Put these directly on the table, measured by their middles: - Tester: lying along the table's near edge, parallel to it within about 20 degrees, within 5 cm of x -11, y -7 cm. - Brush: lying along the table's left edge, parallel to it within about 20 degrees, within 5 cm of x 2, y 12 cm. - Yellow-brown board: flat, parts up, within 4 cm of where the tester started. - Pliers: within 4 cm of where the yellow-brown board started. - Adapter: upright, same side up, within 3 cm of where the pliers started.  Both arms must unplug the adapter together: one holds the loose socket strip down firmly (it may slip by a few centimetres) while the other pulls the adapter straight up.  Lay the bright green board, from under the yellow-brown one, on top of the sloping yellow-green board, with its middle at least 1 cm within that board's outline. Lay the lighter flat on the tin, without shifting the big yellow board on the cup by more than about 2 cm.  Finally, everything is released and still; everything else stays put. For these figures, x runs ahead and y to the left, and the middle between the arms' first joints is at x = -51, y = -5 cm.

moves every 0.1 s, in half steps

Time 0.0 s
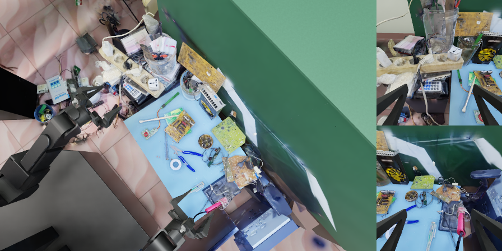C580 R507686218569536562567498426100e428699134 L430684308569534564568500426100e337699238

R484504510488504508489
R472504518475510515489 L503502497
R457492540476508517483 L503502497
R456480549480506515490 L501502497
R468496536477508514483
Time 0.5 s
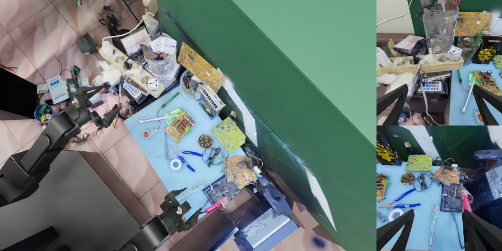C580 R500691221567559545561490421076e427700143 L430684308569534564568500426100e337699238

R472518524476510517489
R482544515475510519483e514498535
R488568508471510521490e517498524
R498550505479502512495
R503550501482502510488
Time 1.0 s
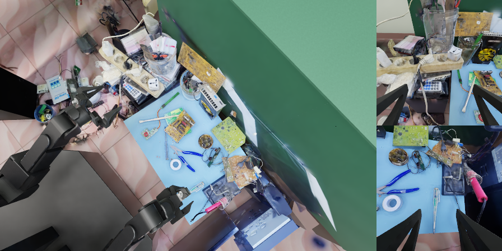C580 R496702221561576523555481419051e428700151 L430684308569534564568500426100e337699238

R506558494479506512488
R506568492477508514493
R505566496483506512496
R506556500486504509500
R507548502488502508500
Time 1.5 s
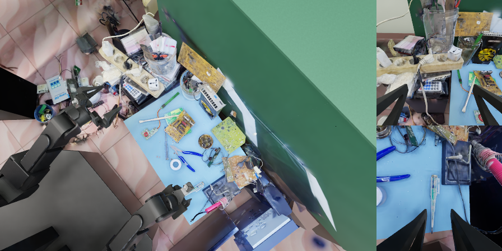C580 R495716219554584509554474420036e428700152 L430684308569534564568500426100e337699238

R507534502491502505500
R510526503
R510524503
R510522503
R508518504
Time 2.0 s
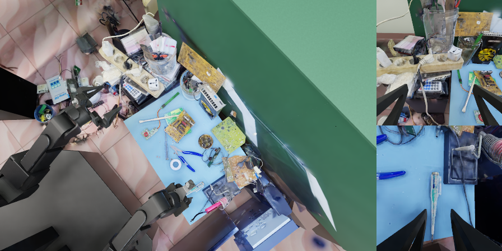C580 R497722219554584506554471421036e428700152 L430684308569534564568500426100e337699238

R508516504
R508516504e515498499
R508516504e516498499
R510512503
R509504501
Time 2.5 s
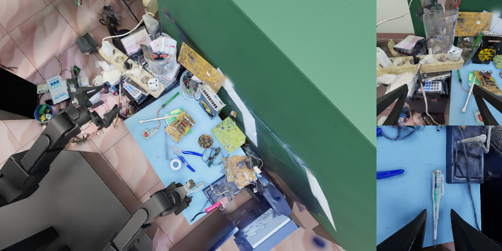C580 R497726219552585506553473420036e429700152 L430684308569534564568500426100e337699238

R511500501
R511500501
R511500501
R511498501
R511498501
R511498501
R511498501
R509498501
R506498500
hold
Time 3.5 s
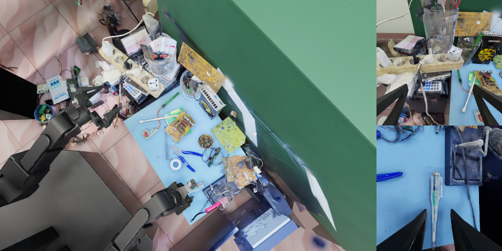C580 R498726220553585506553472420036e430700152 L430684308569534564568500426100e337699238

hold
R504512501500502500500
R507522502500506500500
R505528502499506503500
R504526505499506503500
R502516506
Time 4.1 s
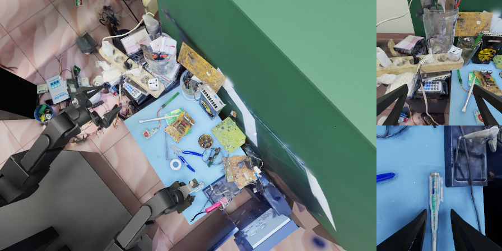C580 R500730219554584504551471419036e431700153 L430684308569534564568500426100e337699238

R496512506e509498501
R496510506e509498497
R496514506
R496516501
R496516501
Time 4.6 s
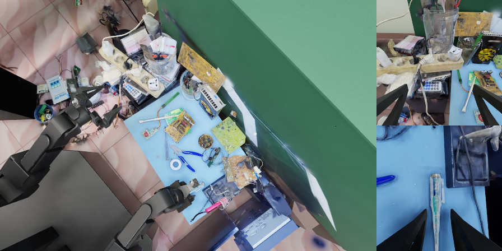C580 R500731220554584504549473417036e432700153 L430684308569534564568500426100e337699238

R496516499
R496516499499500503464
R496516499499500503464
R497512497497500503478
R497510497497500503491
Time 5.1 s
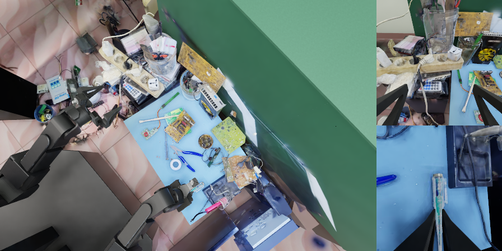C580 R500731221554584504550473418010e432700153 L430684308569534564568500426100e337699238

R497508497499500503491
R497510497499500503491
R496502495
R496494495
R497494497
R499496496
R499498496e506498494
R499498496e506498494
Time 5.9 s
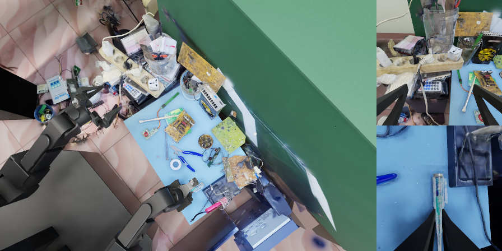C580 R499731221553585504550473418009e432700153 L430684308569534564568500426100e337699238

hold
hold
hold
hold
R499472498
R502446499
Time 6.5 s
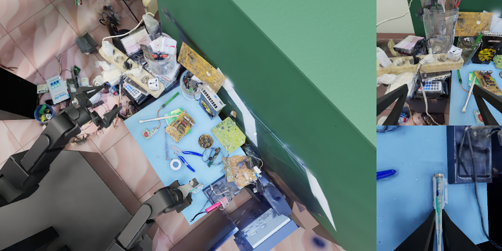C580 R498730219550587502551473418009e433700152 L430684308569534564568500426100e337699238

R501422510502494495491
R498410520504486492491
R490430531506474492491
R479458537506464492491
R469482534502462495491
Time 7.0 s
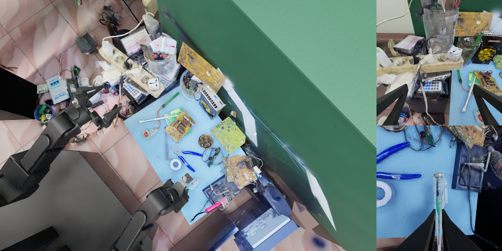C580 R494717225550586514566473430009e437699150 L430684308569534564568500426100e337699238

R466490531503462497491e500500481
R466496529502460499491e498500482
R462502526503462501492
R470500523501462497491
R468500524501462497492
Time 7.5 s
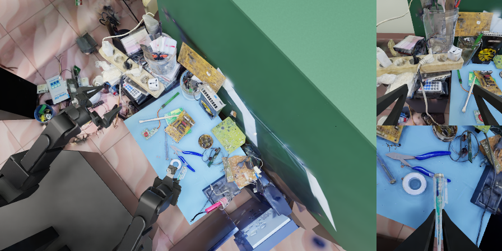C580 R485718233541586532587474459009e441698146 L430684308569534564568500427100e337699238

R467498526501462497492
R467496528501462497492
R471494531503460497492
R476490534503460497492
R478492533501462496492
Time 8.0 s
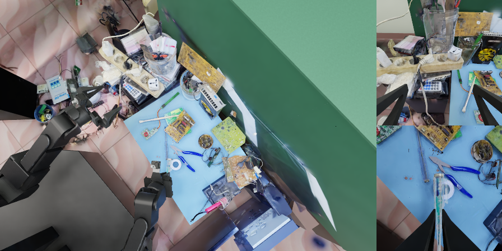C580 R476718240527585545596474493009e448695143 L430684308569534564568500427100e337699238

R475498532501462497492
R471504531500462500492
R476508527497464499492
R475506532499462498492
R476504534499462498492
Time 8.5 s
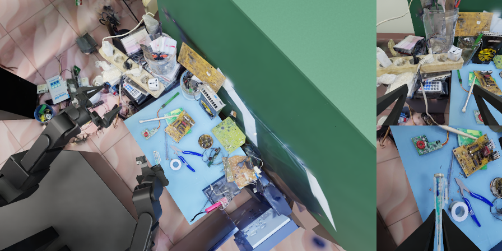C580 R466718248509584553592473527009e457692146 L430684308569534564568500427100e337699238

R475508532497462499492
R473512533499462498492
R474528530499468498492
R479542524497474499492
R492538513495486498492
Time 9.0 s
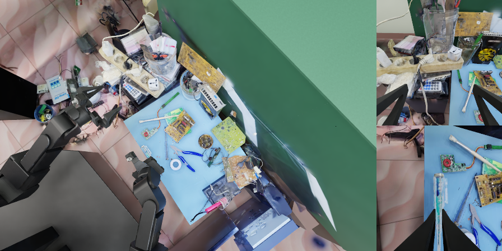C580 R458722255493584554580473553009e465688152 L430684308569534564568500427100e337699238

R501534508
R499532511
R498534507
R497528503
R495522504
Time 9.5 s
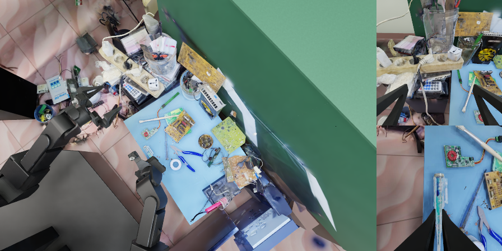C580 R459729255494585553580472554009e465687153 L430684308569534564568500427100e337699238

R496520506
R496520506
R495520504
R493512505498500501524
R494506506500500500524
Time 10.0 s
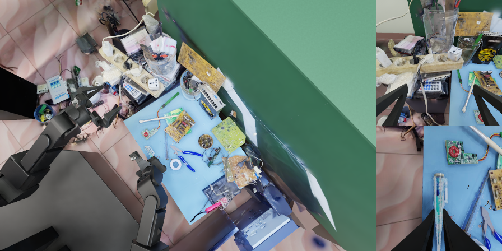C580 R460731255494584553580472553021e465687153 L430684308569534564568500427100e337699238

R492506507501500502519
R489508504
R488510502
R488510502
R488510502
R489504499
R493498498
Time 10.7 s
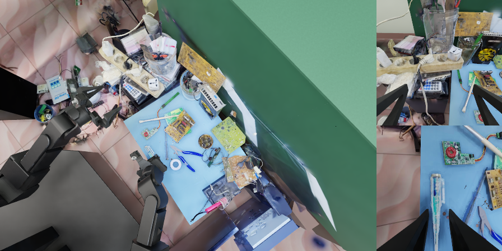C580 R460731256495584553580471553031e465687153 L430684308569534564568500427100e337699238

R495498498
R496498499
R496498501
R494498502
R494498502
R496498501
R496498501
R494498502
R494498500
R494498502
R494500502
R494500502
R494498502
R496474495 L523506492500510506500
R497450491 L545512484500520513500
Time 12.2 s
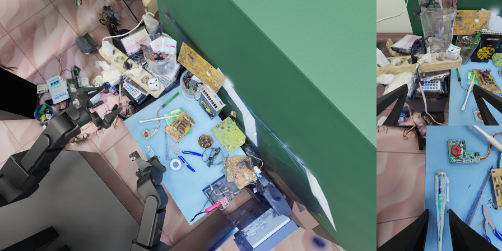C580 R459730254493586550579474555031e465687153 L432685306571536561565501424100e337699239

R504430482505502502500 L570512482501528516492
R516424471505504502500 L579512483504530518492
R522452471 L554508490502520512500
R524468460501506504500 L543514489499518511500
R522470446499510511500 L544516487500520513500
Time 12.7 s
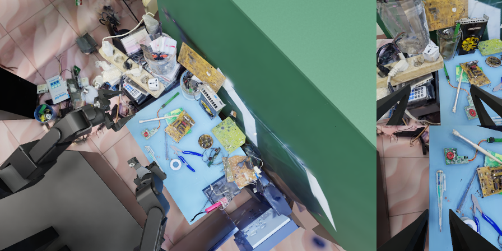C580 R460718247489585551582479553031e467686147 L445688302577544547548508413092e343697249

R536468433499512509500 L553514488503522514500
R529476456501508504500 L539504495503514508500
R526474459501508504500 L534508495501514510491
R522470448501510510500 L542516488501520515491
R533468431499512509500 L555512487503522514495
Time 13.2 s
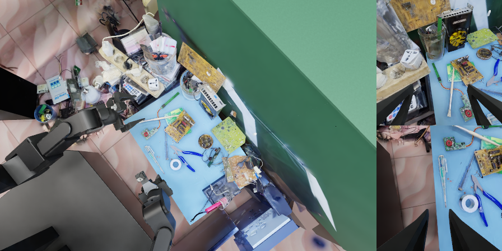C580 R465712234484585550588489547031e468684135 L455690299579551535533513407082e349695257

R532480451499508503500 L537506496503514508500
R524476460501508502500 L532512495501514510495
R521470450499510509500 L539520491501518515495
R530468433499510509500e524454428 L552512491501522515500
R532480451499508503500e528458446 L535504496501514510500
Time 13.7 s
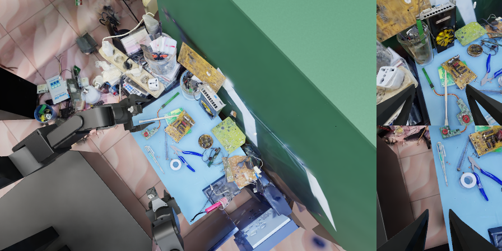C580 R472707221481585549592497540031e471678122 L465692296578557524518516403078e357691265

R525480455496504501500 L541514496503518514494
R512474460501506508500 L555528487503528520494
R510482469 L573528492503532522493
R514492478e513476476 L571528497503530522500
R503492501e514484493 L562542496502530525494
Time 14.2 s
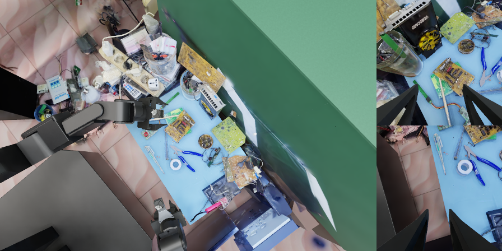C580 R475705214480585549593502536031e474672115 L478697294572569507490520402067e369682276

R499492498 L558548497500530525500
R503490501 L556554502500530523493
R504488505 L555554506500530523495
R502488506 L529542509500518519500
R504488505 L518542511501510515500
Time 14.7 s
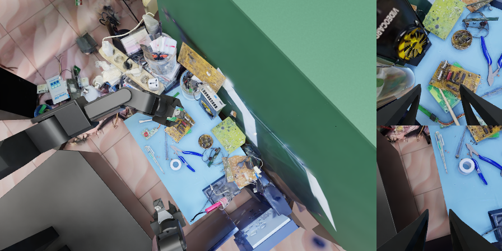C580 R475706213479585548593502536031e475671114 L489706295561579492465517408059e385668285

R501488504e515486499 L518548502499512511500
R501488504e515484499 L520550502501510515500
R504488501 L518528504501508510500
R504488505 L513522500502504506500
R502490506 L506526500
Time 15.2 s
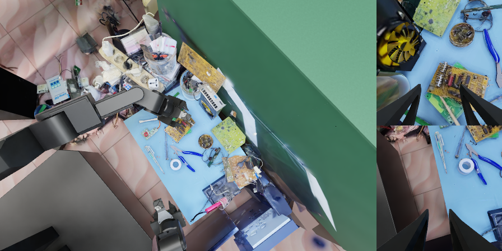C580 R475705214480585548593502536031e476670114 L493715295556582488458515410059e393662286

R501490504 L504524494
R501490504 L505520496
R501490504 L508514497
R501490504 L508512499
R501490504 L508510499
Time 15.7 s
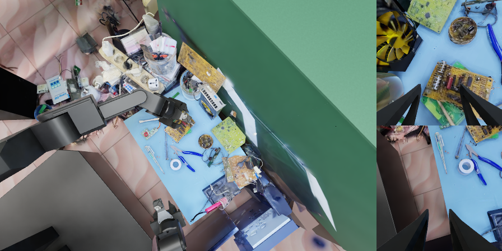C580 R475705214480585549593501536031e476670114 L493720294555582487458514410059e394662285

R503492503 L508506499
R503496501 L506502498
L506498500
L506496500
L506496500
L506496498
L506496498
L506494498
L506494498
L508494497
L508494497
L508494497
L506496498
L506494498
L506496500
L506496500
L504496501
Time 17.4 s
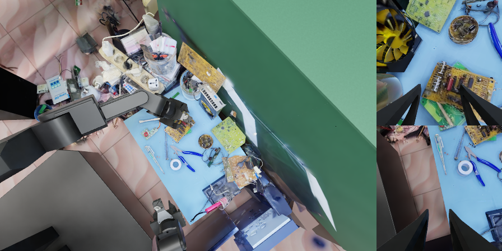C580 R475704214480585549593500537031e476669114 L493721294555583488458514410059e396661285

L504498499
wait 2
L508508497
L509518497
L508516497
L503516501
L503514503
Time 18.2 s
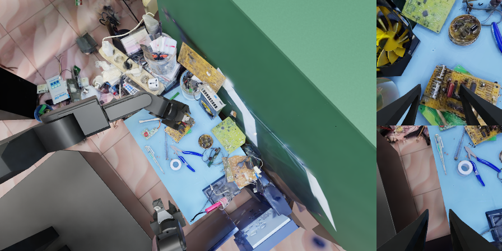C580 R475704214480585549593500537031e476669114 L495724294555582488458515411059e399659284

L505516502
L504512501
L503510501
L499512503
L499510503
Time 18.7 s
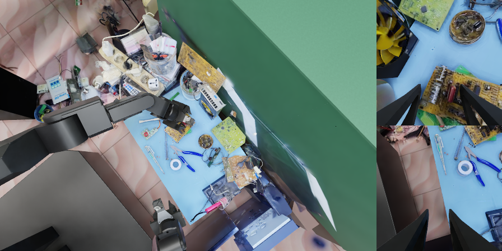C580 R475704214480585549593500537031e476669114 L496726294555582488458515411059e401658283

L500504500
L503498501501500502460
L503496501500502500460
L503496501500502500460
L501498504503500501461
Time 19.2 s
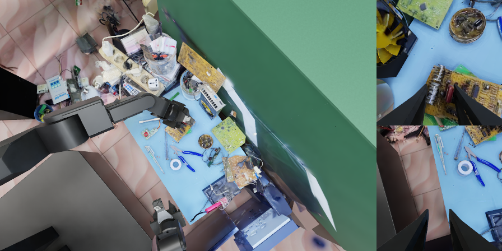C580 R475704214480585549593500537031e476669114 L496727294555583487458514410040e402657283

L503496503502500499461
L502496499500500500461
L500494500
L500490500
L499494503
L500496500
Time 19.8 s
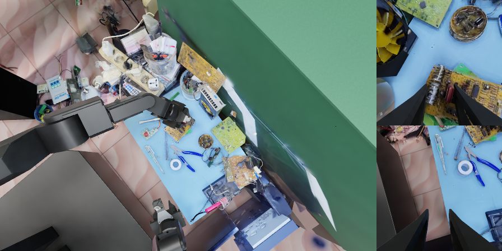C580 R475704214480585549593500537031e476669114 L495727294553584488458514411040e402657283

L501496497
L501496497
L501496497
L501496497
L503494497
L503494497
L502496499
L502496499
hold
Le501478516
Le510456524
L485508518515508507490
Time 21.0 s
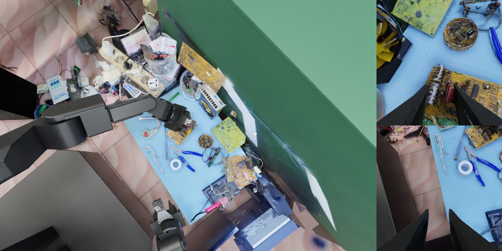C580 R475704214480585549593500537031e476669114 L497727291555582485458512410040e404654284

L488498527512504504490
L498494513
L501494504
L501494504
L501494504
L501494504
L501494504
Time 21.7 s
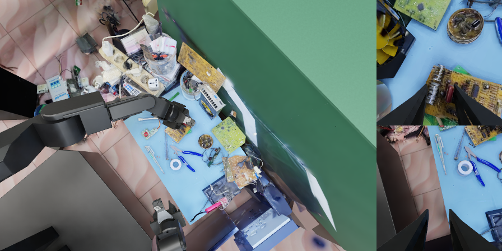C580 R475704214480585549593500537031e476669114 L496727293554583487457514411039e404652286

L501494504
L500494506
L501496504
L501496504
L501496502
L501496504
L501496502
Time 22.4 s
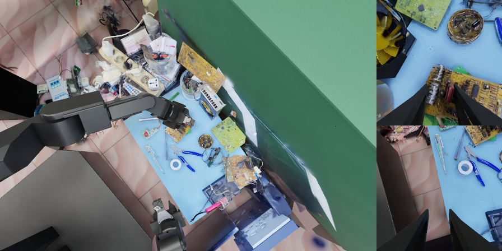C580 R475704214480585549593500537031e476669114 L496727293554583487457514411039e403652286

hold
L501498502
hold
hold
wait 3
R496502482505502502500 L498476501
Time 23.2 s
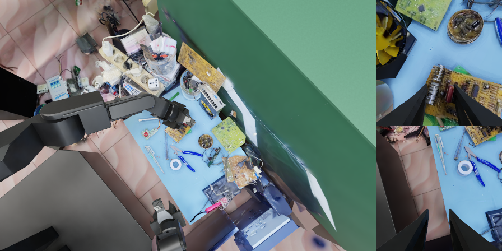C580 R475704214480585549593500537031e476669114 L496727293554583487457514411039e403652286

R491506463512506504500 L496454499
R487518437513510506500 L499430492498502494490
R483524427513510508500 L499428479496502495490
R487518437513508506500 L503448448496500495490
R491514444510508505500 L504474420496498495490
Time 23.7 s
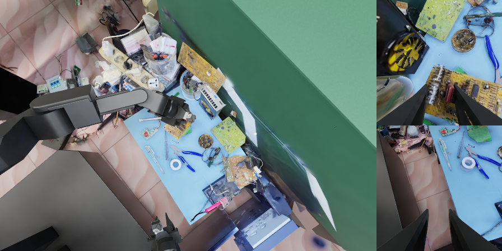C580 R472706203479574564595501531031e468665098 L496710292554584492461516409039e395653291

R496508463507506502500 L498500420493500498490
R497508480 L500510420493500498490
R500502494 L506508424495494498490
L508508406492498496490
R501502496 L509514391493500498490
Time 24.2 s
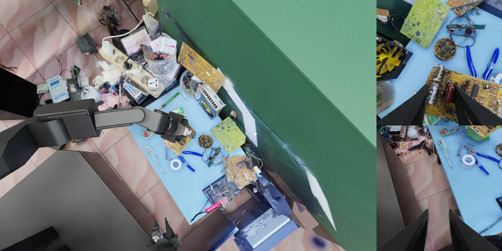C580 R471707200480573566596501529031e465664094 L496711278554584493466515407039e392662286

R499504496 L510512395493496498490
R499502496 L508508402493496498490
R499502496 L507512403496498499490
R499504496 L505512403496498499490
R501504496 L504512401494498500490
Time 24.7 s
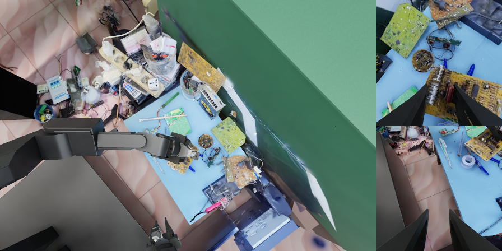C580 R471707200480573566596500529031e465664094 L498712260555583496472513405039e395670277

R501504496 L503516398494498500490
R501504496 L503516398494496500490
R501504496 L501516398494496500490
R501504496 L503516398494498500490
R501504496 L503518399494498500490e518518449
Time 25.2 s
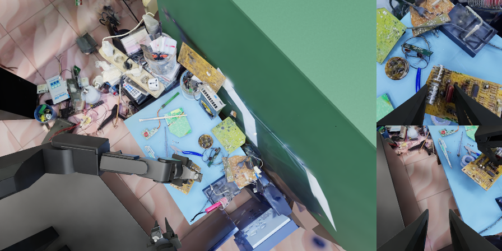C580 R471706200480573566596500529031e465664094 L500715243555583497478512403039e398676266

R499504496 L500518409496498501490e519512456
R499504496 L496534427
L497546442496500501490
L491544463495498504490
L488552479496500506490
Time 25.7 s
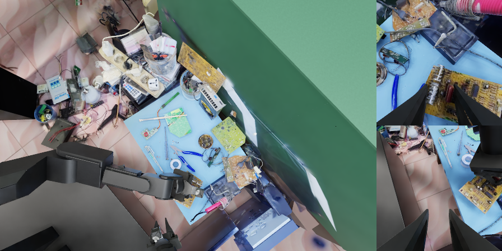C580 R471707199480573566596500529031e465664094 L502719230557582497480511403039e401678259

L491550486
L489550487498500507490e504500494
L487542481498500507490e507498495
L492532488
L497524499
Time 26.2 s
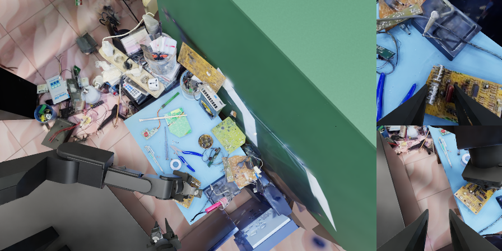C580 R471707199480573565596500529031e464664093 L500726229556583496479510403039e401677259

L499522498
L498522494
L497516491499500503520
L498510488498500501520
L499508485498500501518
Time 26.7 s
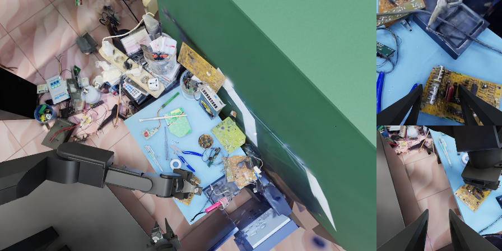C580 R471707199480573565596500529031e464664093 L500728230556583497480510402054e401677259

L497510486e506498498
L497510486e506498498
L499506492
hold
L502496499
L502490499
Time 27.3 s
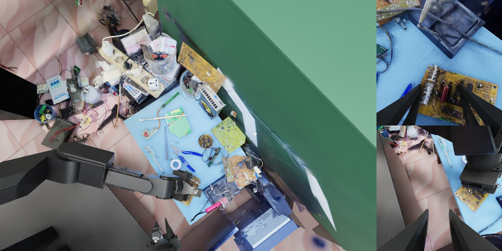C580 R471707199480573565596500529031e464664093 L500729229555583496480509402057e402677259

L502490499
L504494499
L505494496
L505494496
L505494496
L503494497
L503496497
L504496499
L504496499
L502496499
hold
L503496497
L503496497
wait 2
L502496499
hold
L496476499
L491452499
L486434509
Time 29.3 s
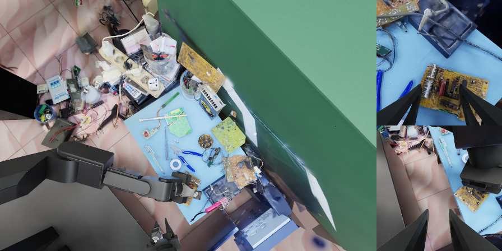C580 R471707199480573565596500529031e464664093 L498724227554584496479509403057e401677260

L478434533499498496500
L470460561499492496494
L473480569497490497494
L468496568496490499500e461496545
L467500569498490501495e458496544
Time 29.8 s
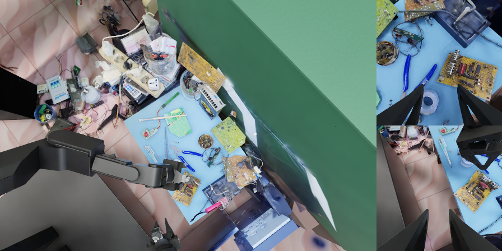C580 R471707199480573565596500529031e464664093 L491717241554584498486507401051e392677270

L468496572500492500495
L470494567497492499500
L470494572497490499495
L465498571498490501495
L467500569498490501500
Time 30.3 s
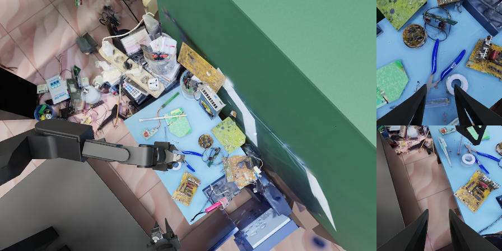C580 R471707199480573565596500529031e464664093 L484716258554584502493506400042e383675279

L466502567496490499495
L464504567496490499495
L462504568496490501500
L462506568496492501495
L462506568496492501495
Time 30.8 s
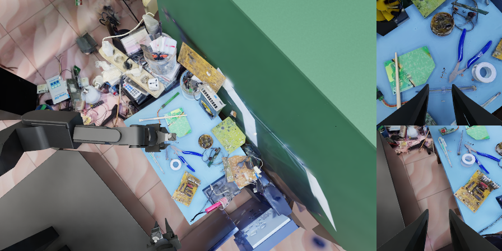C580 R471707199480573565596500529031e464664093 L478716273554584503499504400035e374673285

L460506569497490503500
L461508571499488503495
L463508570498488501495
L462512568496490501500
L471512546497492503500
